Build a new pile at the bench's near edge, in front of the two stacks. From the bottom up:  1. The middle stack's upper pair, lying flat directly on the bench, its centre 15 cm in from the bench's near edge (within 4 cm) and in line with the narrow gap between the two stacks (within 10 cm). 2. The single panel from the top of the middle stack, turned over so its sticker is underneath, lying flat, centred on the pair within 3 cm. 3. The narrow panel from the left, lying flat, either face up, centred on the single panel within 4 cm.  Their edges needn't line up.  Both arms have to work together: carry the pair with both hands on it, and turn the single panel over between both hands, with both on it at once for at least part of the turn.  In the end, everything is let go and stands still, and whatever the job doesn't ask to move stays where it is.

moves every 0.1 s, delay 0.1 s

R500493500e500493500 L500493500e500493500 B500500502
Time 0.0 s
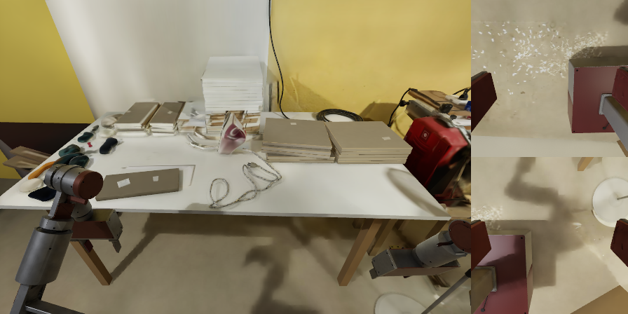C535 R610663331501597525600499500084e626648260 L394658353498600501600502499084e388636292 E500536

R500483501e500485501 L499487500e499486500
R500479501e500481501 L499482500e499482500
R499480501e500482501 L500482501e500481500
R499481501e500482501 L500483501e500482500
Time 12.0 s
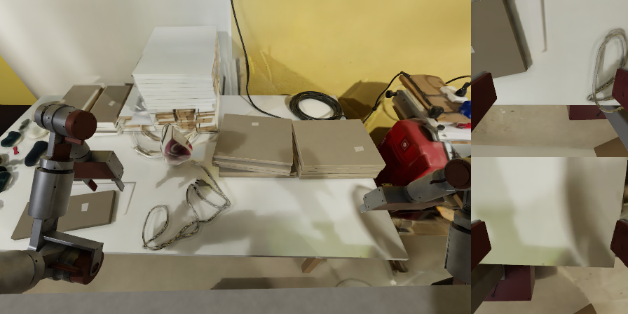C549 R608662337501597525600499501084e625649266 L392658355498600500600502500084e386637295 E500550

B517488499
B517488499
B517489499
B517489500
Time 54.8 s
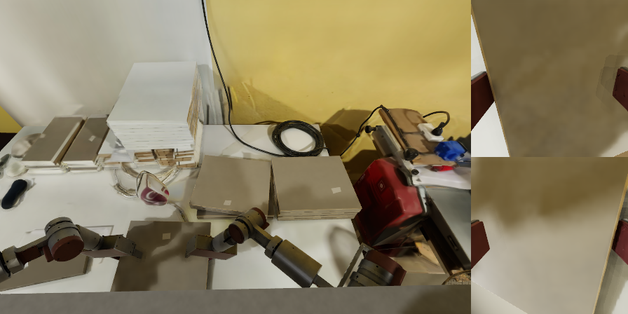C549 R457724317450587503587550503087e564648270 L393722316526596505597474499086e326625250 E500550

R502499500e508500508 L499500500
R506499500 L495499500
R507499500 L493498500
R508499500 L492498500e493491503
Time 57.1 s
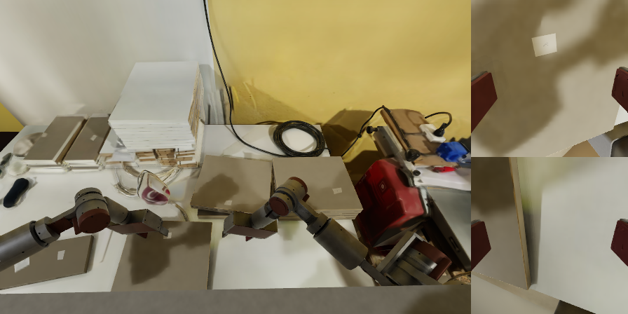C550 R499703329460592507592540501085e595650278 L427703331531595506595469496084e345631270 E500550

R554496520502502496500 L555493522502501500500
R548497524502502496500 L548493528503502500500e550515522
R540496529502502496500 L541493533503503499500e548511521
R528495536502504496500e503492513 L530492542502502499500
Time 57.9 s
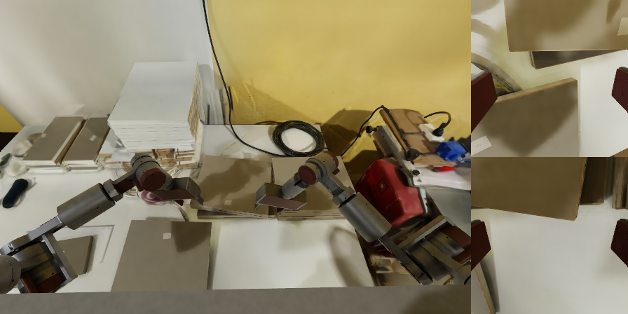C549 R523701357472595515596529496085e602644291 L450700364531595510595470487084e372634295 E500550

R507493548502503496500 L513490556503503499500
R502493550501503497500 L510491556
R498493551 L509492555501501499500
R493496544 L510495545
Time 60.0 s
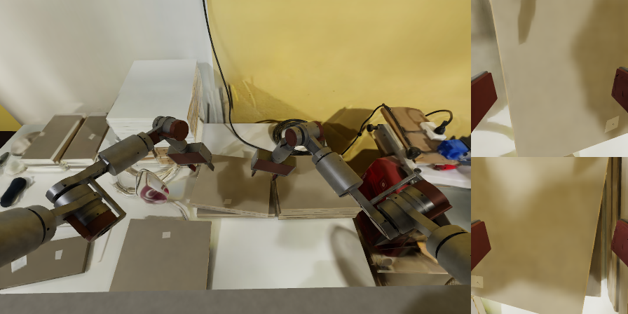C550 R527701389478596519597524491085e589631306 L463700398533594511593469481084e402615317 E500550

R500503500e502506500 L500503500e499505500
R500503500e502507500 L500503500e498506500
R500503500e501506499 L500504500e499504500
R500503500e501504499 L500503500e500503500
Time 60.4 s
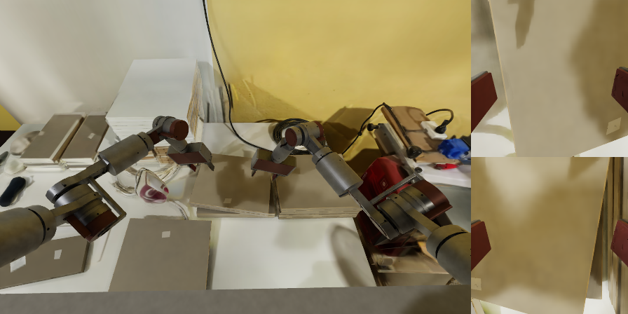C550 R527701389478596519597524490085e589631306 L463700398533594511593469481084e402615317 E500550

R500503500e501505500 L500503500e499504500
R500503500e502506500 L500503500e498504500
R500503500e502506500 L500503500e498505500
R500504501e501505499 L500504500e500505500
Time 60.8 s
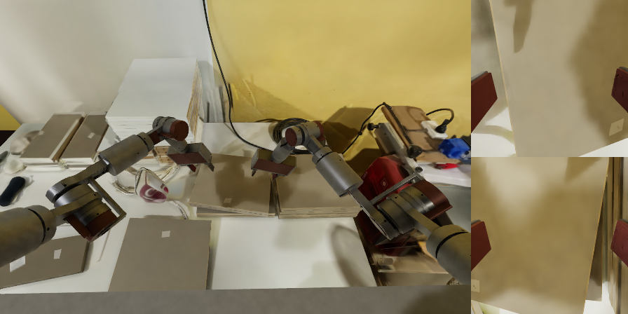C550 R527701389478596519597524490085e589631306 L463700398533594511593469481084e402615317 E500550

R500503500e501504499 L499503500e500503500
R500503500e501505499 L500503500e499504500
R500503500e502506499 L500503500e499504500
Re502505500 Le498504500
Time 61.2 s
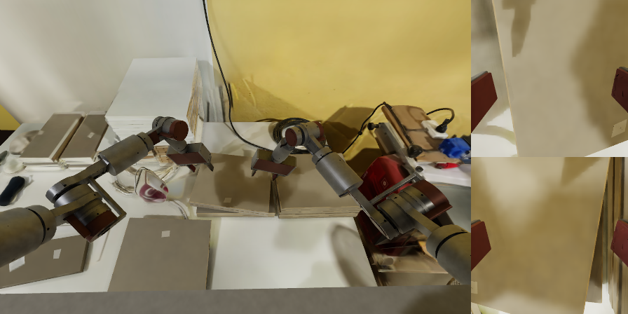C550 R527698391478596519597524491085e590627309 L463697401533594511593469482084e403612319 E500550

Re502503499 Le499502500
Re501501499 Le500500500
Re501501499 Le500500500
Re501501499 Le500501500
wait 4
R500501500 L498501500500501500495
R501502500501501500500 L496503501500501499495
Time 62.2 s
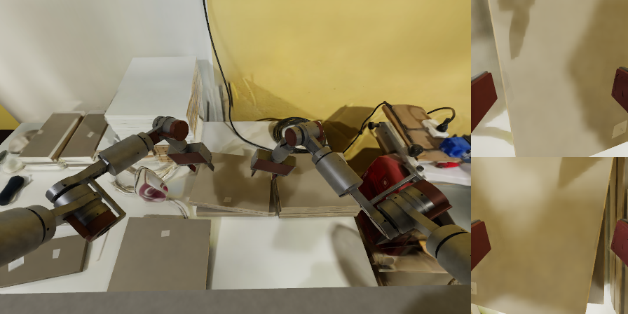C550 R527697391478596519597524491085e590627309 L463696400533594511593469481083e403612319 E500550

R501504500 L493505502500501498493
R501506499 L491507502500501498493
R500510499 L494511502500501499493
R500513500 L498514501500500499493
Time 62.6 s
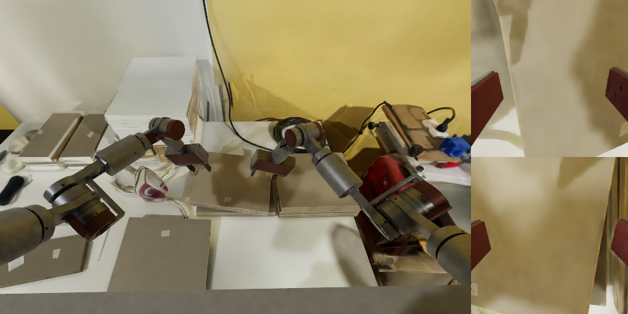C550 R526698391478595520596525490085e590628309 L460699401535593510592467479073e402612319 E500550

R500512500 L500512500500500499495
R500509500 L501509500
R500505500e495504495 L501505500
R500502500e496504496
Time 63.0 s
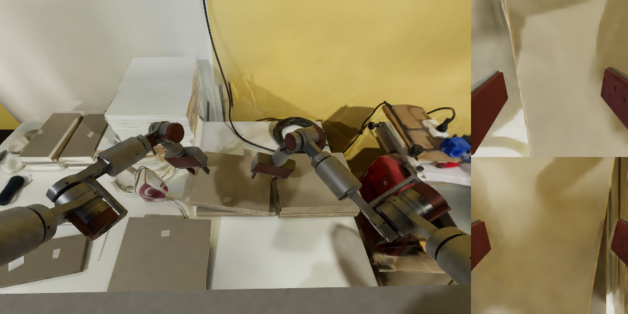C550 R527702392478595520597524490085e589628308 L459703401536593510592467479068e403611319 E500550

hold
hold
hold
R500503500 L500503500
R500504500 L500504500
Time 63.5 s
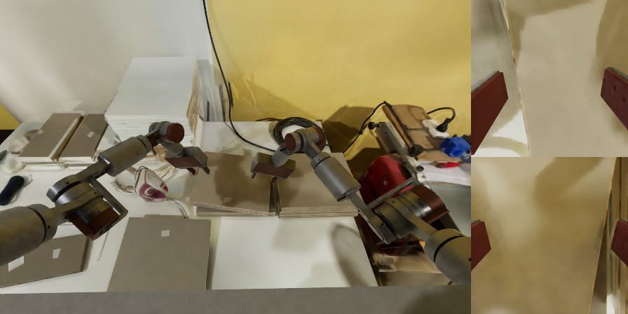C550 R527703392478595520597524490085e588629307 L459703401536593510592467479068e404611320 E500550

R500507500 L500507500
R499509500 L501509500
R500510500 L502509500
R499510500 L501510500
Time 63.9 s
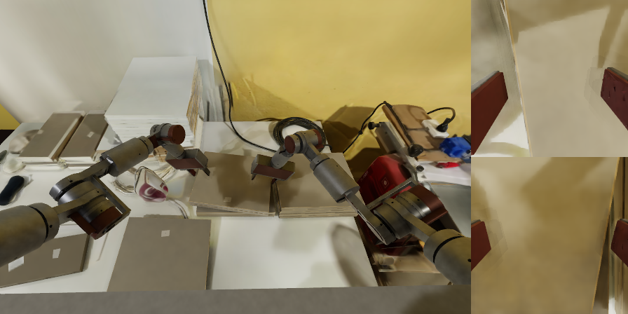C550 R527706392478595520597524490085e587629307 L460706401536593510592467479068e406610320 E500550

R500508500 L501507500
R500505500 L501505500
R500503500 L501503500
hold
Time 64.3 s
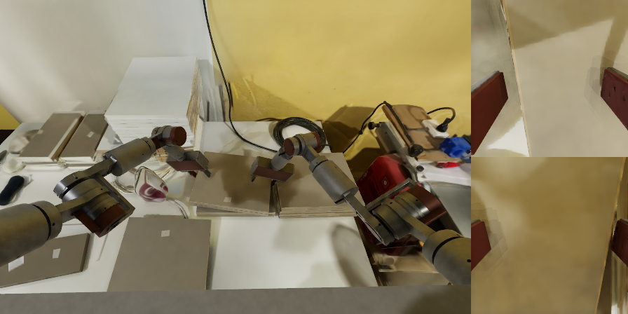C550 R527708392478596520597524490085e587629307 L460709401536593510592467479068e408609321 E500550

hold
hold
R499501500 L501501500
R498501500 L502500500
R496500501 L503500499
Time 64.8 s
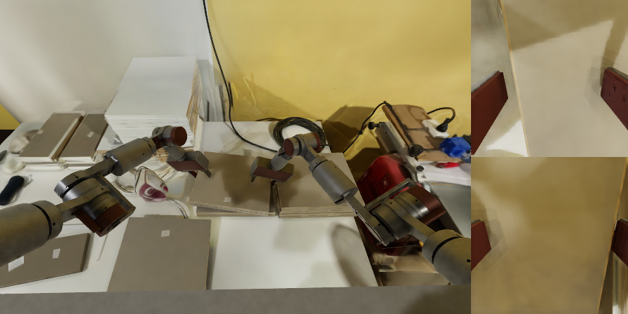C550 R527708391478595520597524490085e586629306 L460709401536593510592467479068e409609321 E500550

R496500501 L505501499
R496500501 L505501499
R495501500 L505501499
R496501500 L503502499
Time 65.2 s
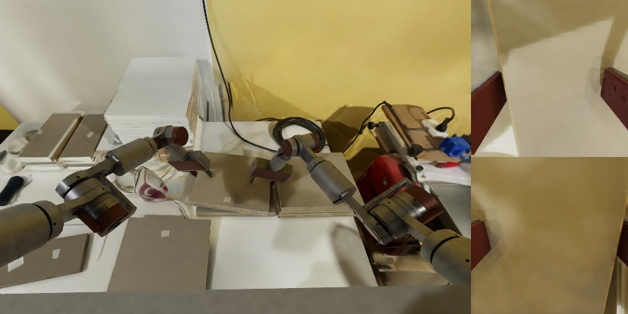C550 R526709391479596519597524490085e585629307 L461709401536593510592467480068e409609321 E500550

R496500501 L504500499
R496500501 L504500499
R496500500 L504501499
R497500500 L504500499e501496503
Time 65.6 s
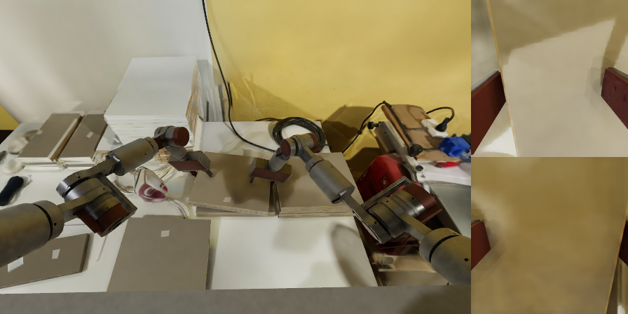C550 R526710391480596519597523489086e584628307 L461709401535593511592468480068e410609321 E500550

R497500501 L504500500e501495503
R497500501 L503500500
R497500500 L503500500
R497500500 L503500500
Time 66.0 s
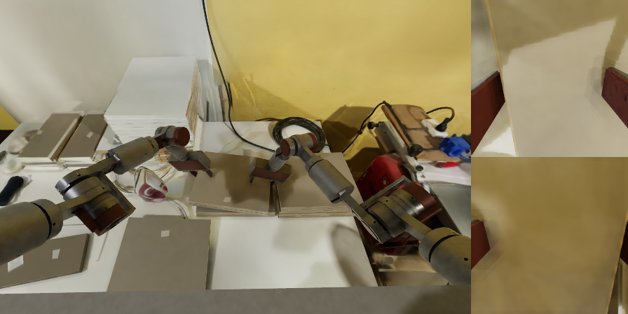C550 R526710391480596519597522489086e584628307 L462709401535593511593468480069e410608321 E500550

R498500500 L503500500
R498499500 L503500500
R497499501 L503500500
R497500501 L503500499
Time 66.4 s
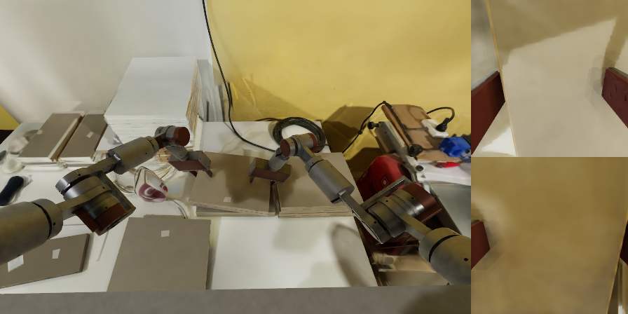C550 R526710391480596519597522489086e584628307 L462709401535593511593468480069e410607322 E500550

R497500500 L503500499
R497500500 L502500500
R498500500 L502500500
R498499500 L503500500
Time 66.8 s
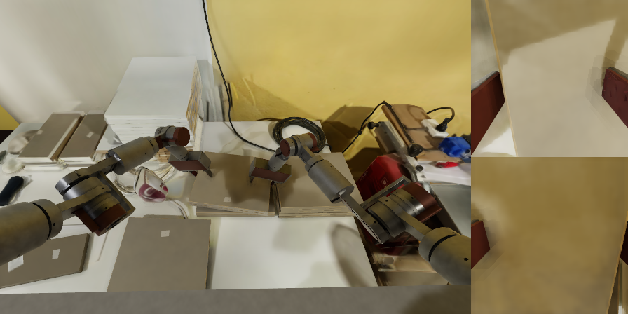C550 R526710391480596519597522489087e584628307 L462709401535593511593468480069e410608321 E500550

R497499501 L503500500
R497499500 L503500499
R498500500 L503500499
R498500500 L502500500
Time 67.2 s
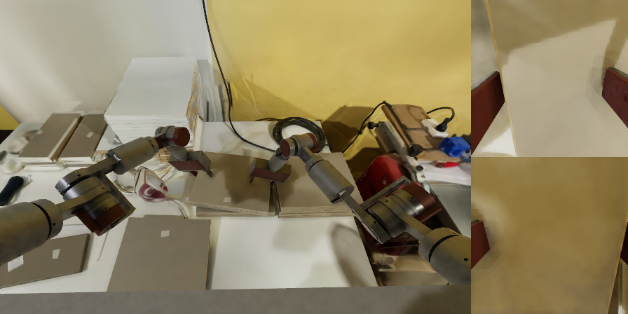C550 R526710391480596519597522489087e584628307 L462709401535593511593468480069e410608321 E500550

R497500500 L503500500
R497500500 L503500499
R498500500 L503500499
R497499500 L502500500
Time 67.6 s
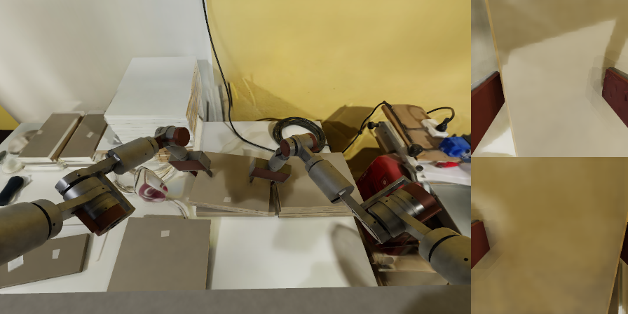C550 R526710391480596519597522489087e584628307 L462709401535593511593468480070e410608321 E500550

R497499500 L502500500
R498500500 L503500500
R498500500 L503500499
R497500500 L503500500
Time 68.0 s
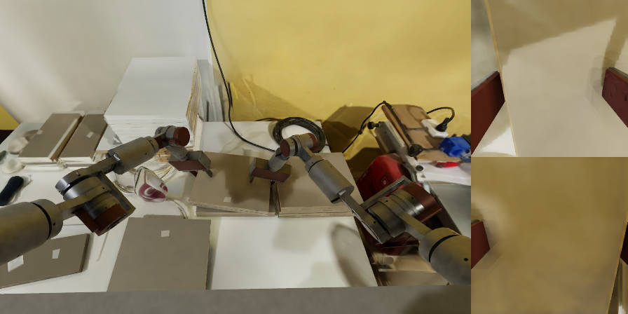C550 R526710391480596519597522489087e584628307 L462709401535593511593468480070e410608321 E500550

R497499500 L503501500
R498499500 L503500500
R498500500 L502500500
R497500500 L502500499
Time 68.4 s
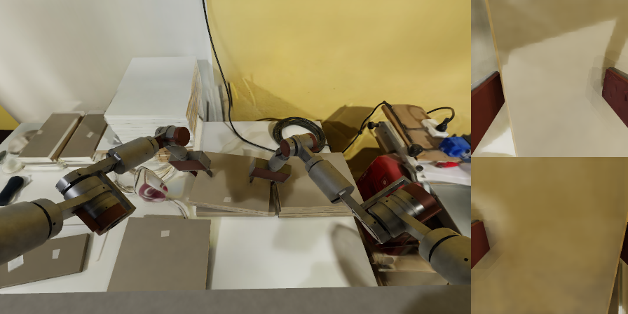C550 R526710391480596519597522489087e584628307 L462709401535593511593468480070e410607322 E500550

R497500500 L503500499
R497500500 L503500499
R497499500 L504500500
R497499500 L504500500
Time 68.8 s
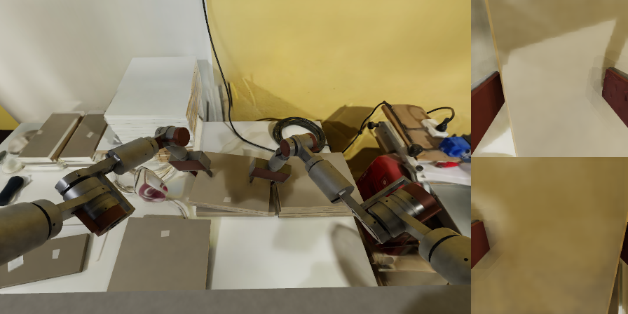C550 R526710391480596519597522489087e584628307 L462709401535593511593468480070e409608321 E500550

R497500501 L505500499
R497500501 L505500499
R497500500 L505500499
R496499500 L505500499
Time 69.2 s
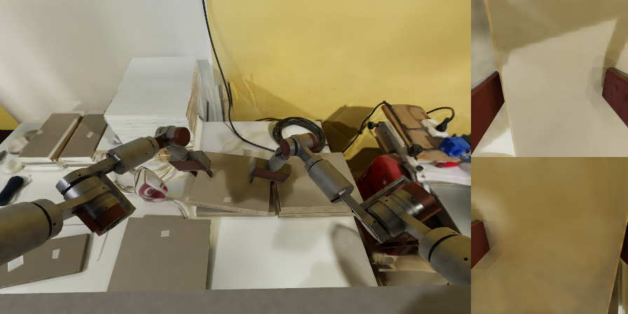C550 R526710391480596519597522489087e584628307 L462709401534593511593468480070e410607322 E500550

R497499500 L504500499
R497500500 L504500499
R497500500 L504500500e502497502
R497499501 L504500499500500500507e502496502
R497499501 L504499499
R496499500 L503500499
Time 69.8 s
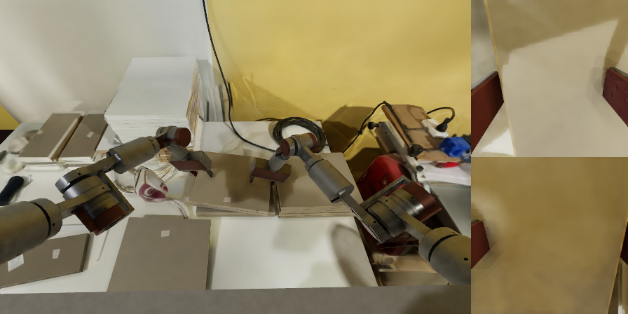C550 R526710391480596519597522489087e584628307 L462709401534594511593469480071e410607322 E500550

R497500500 L504500499
R497500501 L504500499
R497499501 L503500500
R497499500 L504500499
R497500500 L504500499
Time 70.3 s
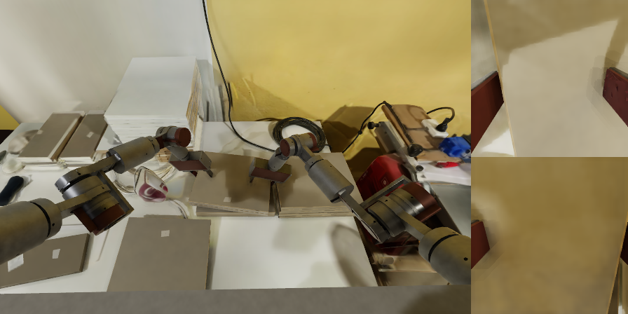C550 R526710391480596519597522489087e584628307 L462709401534594511593469480071e410607322 E500550

R497500500 L504500499
R496499500 L504500499
R497499500 L504500500
R497499501 L504500499
R497499501 L504499499
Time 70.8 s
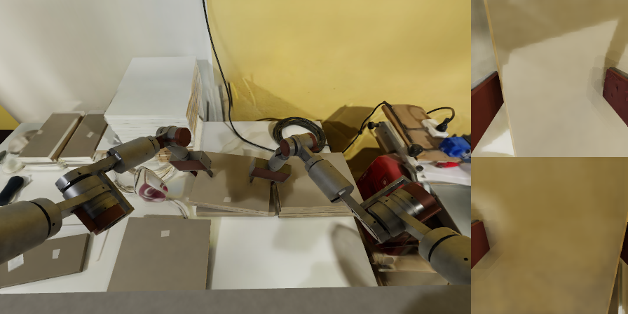C550 R526710391480596519597522489087e584628307 L462709401533594511593469480071e410607322 E500550

R496498500 L504498499
R495497500 L504498499
R495496500 L503496499
R496495500 L504495500
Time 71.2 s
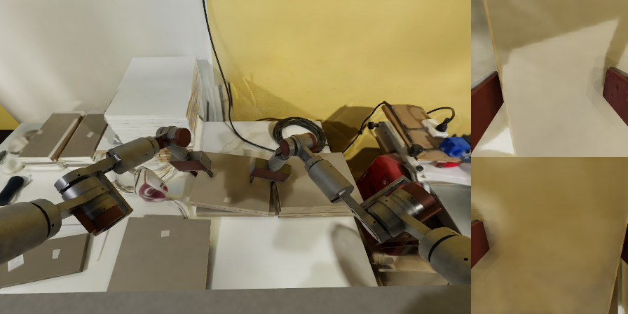C550 R526710391481596519597522489087e584628307 L462709401533594511593469481071e409607322 E500550

R495494500 L503495500
R496493501 L503494500
R495494501 L503495500
R496495501501500501506 L503497500
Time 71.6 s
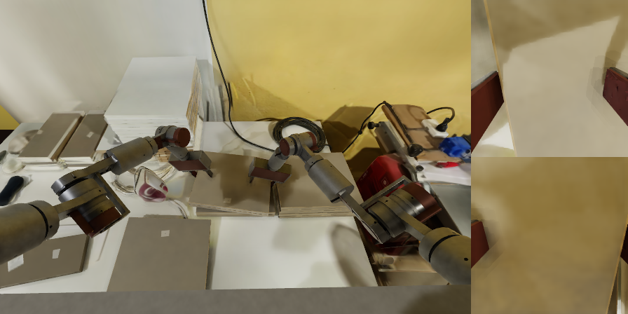C550 R526709390481596518597521489088e584628307 L462707400533594510593469481071e407608321 E500550

R496497501 L503498500
R496498501 L504498500
R496498501 L504499499
R497498501 L503499500
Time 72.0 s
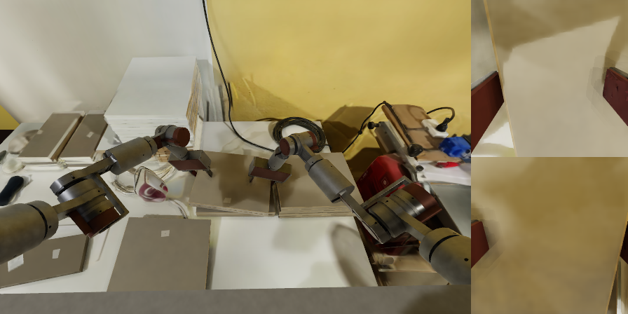C550 R526708390481596519597522489088e584628307 L462707400533594510593469481071e406608321 E500550

R496498501 L503499500
R496498501 L504499500
R497498501 L504499500
R496498501 L504499500
R496498500 L504499500
R496498501 L504499500
R496498501 L504499500
R496498501 L504499500
R497499501 L504499500
R496498501 L504499500
R496498501 L503499500
R496498501 L504499500
R496497501 L505498500
R496495501 L504496500
R495493501500501501500 L503494500
R495492501 L503493500
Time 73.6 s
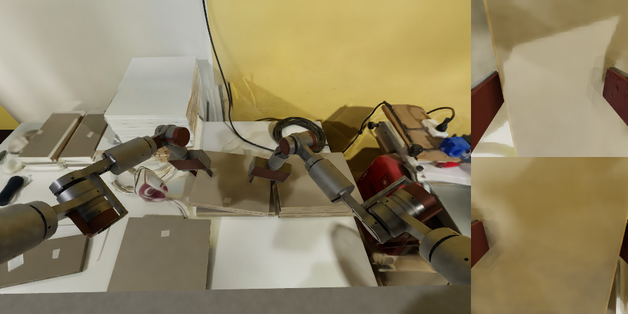C550 R526708390481596519597521489088e584628307 L462706400533594510593469481071e405609321 E500550

R495492501 L503493500
R496493501 L503495500
R496494501 L504496500
R496496501 L504498500
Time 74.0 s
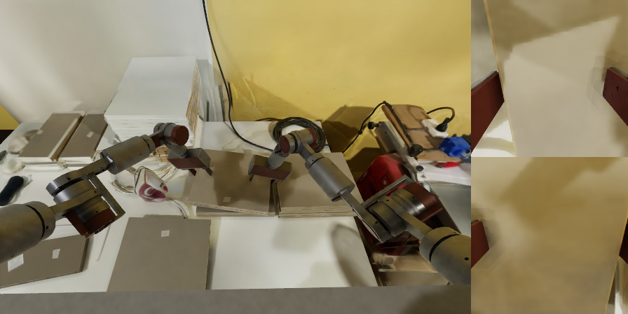C550 R525705390481596519597521488088e585628308 L462704400533594510593469480071e404609321 E500550

R496497501 L504499500
R496498501 L504499500
R496498501 L504499500
R496498501 L504499500
R496498501 L504499500
R496498501 L504499499
R496498501 L504499499
R496497501 L504499500
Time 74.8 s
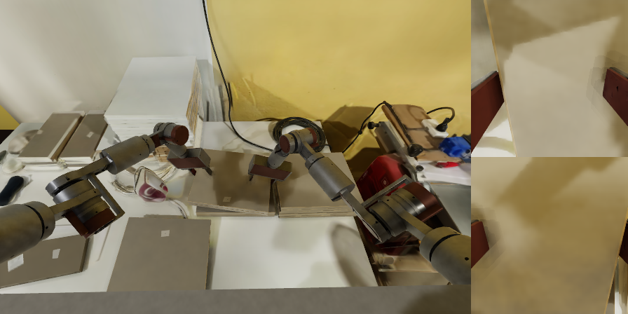C550 R525705390481596519597521488087e585628308 L462704400533594510593469481071e404609321 E500550

R496498501 L504499500
R496498501 L504499500
R496498501 L504498500
R496498501 L504499500
R496498501 L504499500
R496498501 L504499500
R496498501 L504499500
R496498501 L505499500
R496498501 L505498500
R496497501 L505499499
R495498501 L506499500
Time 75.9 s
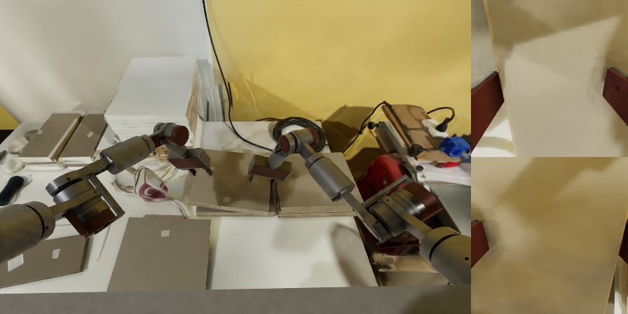C550 R525705390481596519597521488088e585628308 L462704400533594510593469481071e404609321 E500550

R495498501 L505499500
R496498501 L505499500
R496497501 L505498500
R496498501 L505498500
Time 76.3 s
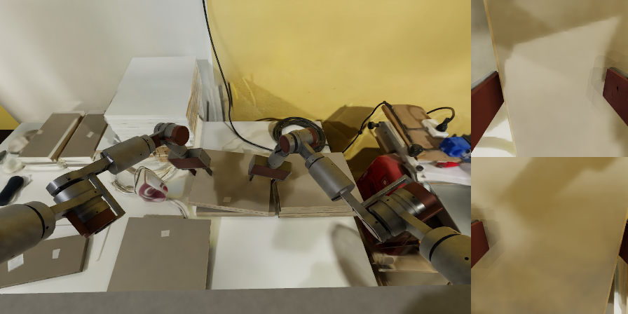C550 R525705390481596519597521488088e585628308 L462704400533594510593469481071e404609321 E500550

R496498501 L505499500
R495498501 L504499500
R495498501 L505498499
R495498501 L505498499
R496497501 L504499500
R496497501 L504499500
R495497501 L505499500
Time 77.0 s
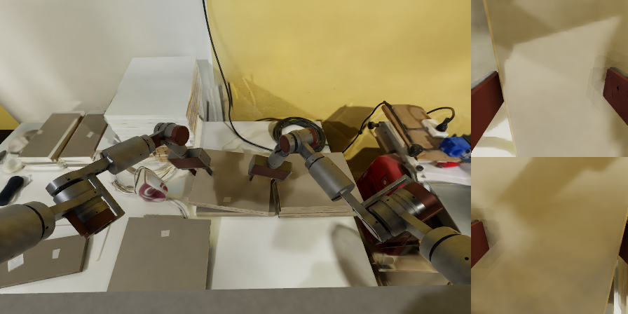C550 R525705390481596519597521488088e585628308 L462704400533594510593469481071e404609321 E500550

R495498501 L505499500
R496498501 L505499500
R496498501 L504499500
R496498501 L504499500
R495497501 L505499500
R495497501 L505498499
R496498501 L505498499
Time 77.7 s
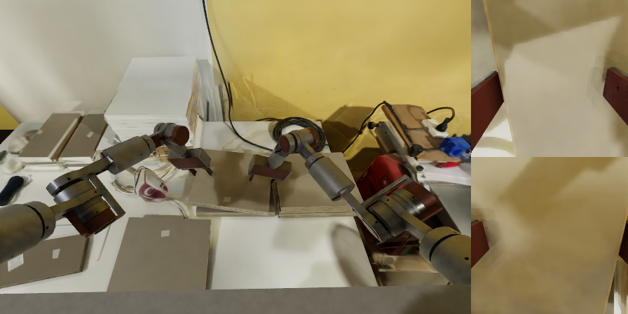C550 R525705391481596519597521488088e585628308 L462704400533594510593469481071e404609321 E500550

R496498501 L504499500
R495498501 L504499500
R495497501 L505499500
R496497501 L505499500
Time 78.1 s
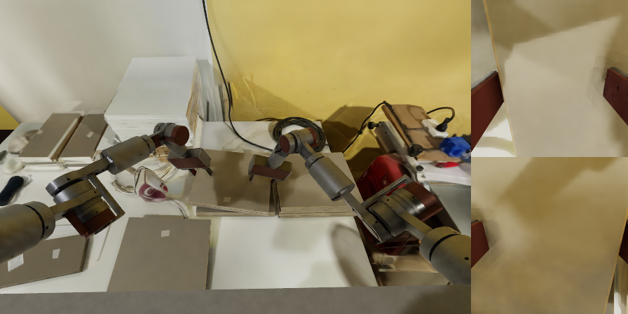C550 R525705391481596519597521488088e585628308 L462704400533594510593469481071e404609321 E500550

R496498501 L504499500
R496498501 L505498500
R496498501 L505498500
R495497500 L505498499
R495497499 L504498499
R495496499 L504497498
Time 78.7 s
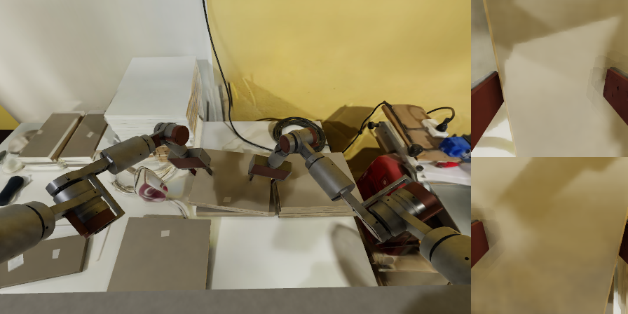C550 R525705390481596519597521488088e585628308 L462704400533594510593469481071e403609321 E500550

R495495498 L504497497
R496495497 L504496495499500499500
R496495495 L504496494
R495495493 L504496492
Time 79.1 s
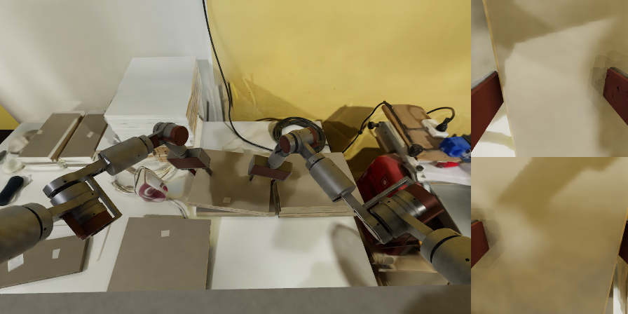C550 R525704389481596519597521488088e586629307 L462703399533594510593469481071e401610320 E500550

R495495492 L504496490
R495495490 L503496488
R495496489499500501500 L503497488
R496497487 L503498486
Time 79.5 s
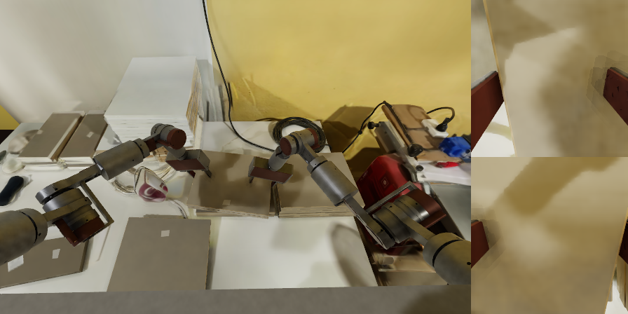C550 R525702385481596518597521488088e587631305 L461701395533594510593469481071e396613318 E500550

R500500500500500500500 L500500500500500500500
R500500500 L500500500500500500500
R500499498 L496503498
R500500498 L497503499
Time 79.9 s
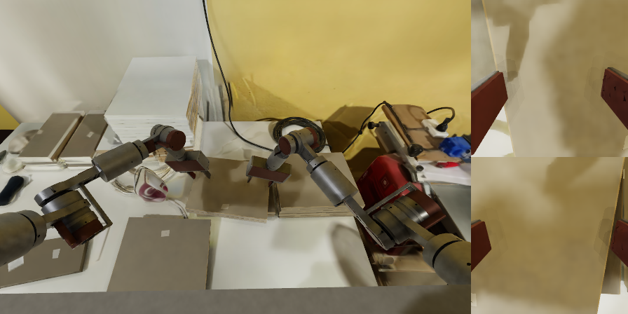C550 R522699385479596519597523489084e587631304 L461701394533594509593469481068e396614317 E500550

R500501499500500501514
hold
hold
hold
